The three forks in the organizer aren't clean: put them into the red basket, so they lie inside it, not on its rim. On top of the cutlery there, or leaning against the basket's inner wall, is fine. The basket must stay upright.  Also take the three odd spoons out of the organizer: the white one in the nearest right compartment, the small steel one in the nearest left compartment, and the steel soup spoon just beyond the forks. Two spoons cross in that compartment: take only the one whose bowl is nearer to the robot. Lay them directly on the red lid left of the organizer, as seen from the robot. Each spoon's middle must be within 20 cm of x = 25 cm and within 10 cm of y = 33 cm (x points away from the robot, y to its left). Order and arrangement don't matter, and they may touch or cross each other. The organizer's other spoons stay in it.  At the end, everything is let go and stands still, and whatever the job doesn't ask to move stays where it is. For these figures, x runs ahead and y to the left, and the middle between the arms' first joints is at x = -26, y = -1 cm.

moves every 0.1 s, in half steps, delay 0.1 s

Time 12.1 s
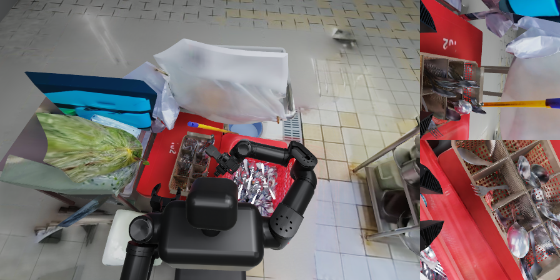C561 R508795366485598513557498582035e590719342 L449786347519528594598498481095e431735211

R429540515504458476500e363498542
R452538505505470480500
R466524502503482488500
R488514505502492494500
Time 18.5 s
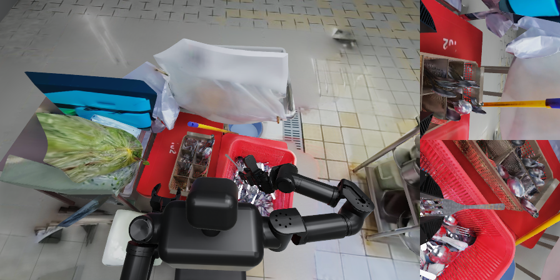C561 R547785362472580553585495552023e632712291 L449786347519528594598498481095e431735211

R597552489512536499490
R592558490512536499490
R575576487510532499490
R563590486506530498490
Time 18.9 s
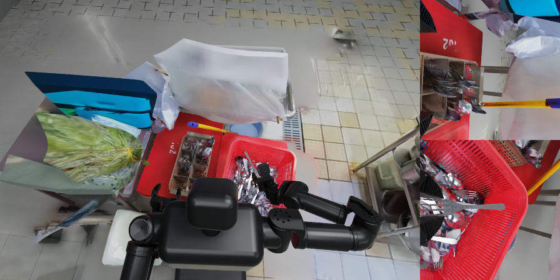C561 R568796362490571570596489524023e634711279 L449786347519528594598498481095e431735211

R543608481504528500490
R529614482504526500490
R518614477502522498490
R515602483502518498490e477584522
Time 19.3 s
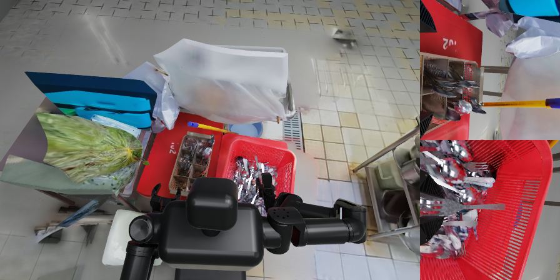C561 R575814361503568573599489506023e633720283 L449786347519528594598498481095e431735211

R507576487500508500490e482560503
R506550494
R502530498
R498520498
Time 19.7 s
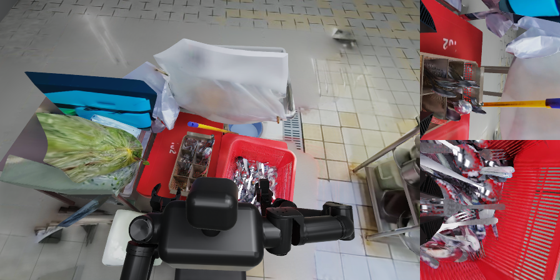C561 R576828359507567574599489501023e629731286 L449786347519528594598498481095e431735211

R498510498
R498504498
R498502498500500500516
R498502498500500500516
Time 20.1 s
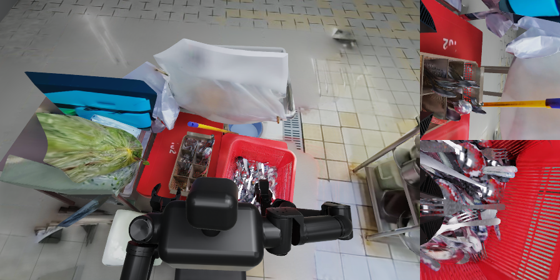C561 R576829359507567574599488501024e629732287 L449786347519528594598498481095e431735211

R498502498500500500513
R500502498500500498506
hold
hold
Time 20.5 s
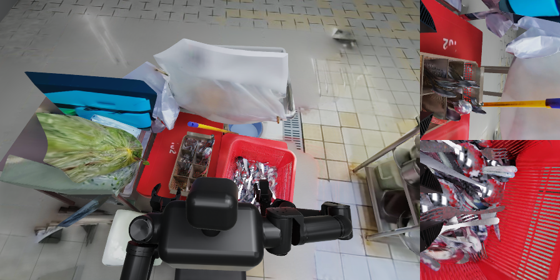C561 R576829359508567574599488500037e629732287 L449786347519528594598498481095e431735211

hold
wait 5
R500488494
R497474488
R493448480
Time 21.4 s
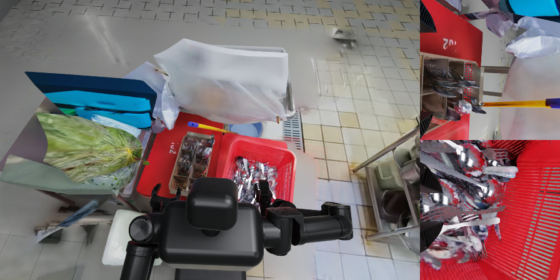C561 R576828358508567573599487500038e629731286 L449786347519528594598498481095e431735211

R488428477
R459422493494480504496
R430424509488460505500
R414418532488452505491
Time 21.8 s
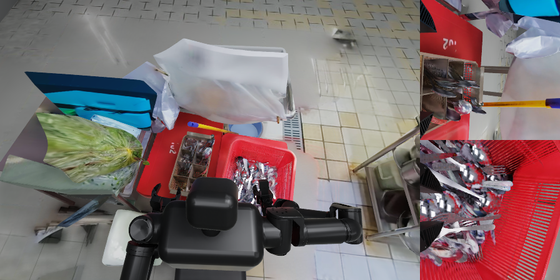C561 R571817353500571570599488511036e632722283 L449786347519528594598498481095e431735211

R402418537486448507493
R401420543486446507489
R403426543486446505492
R401438545490446497493
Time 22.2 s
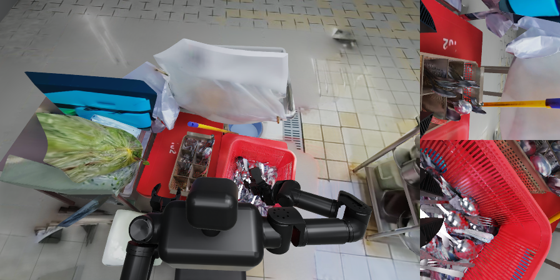C561 R548802358469581550584499554024e631718291 L449786347519528594598498481095e431735211

R405452545491446489500
R403466541491444483500e431548639
R403476543492444476500e406542647
R396484537492444476500
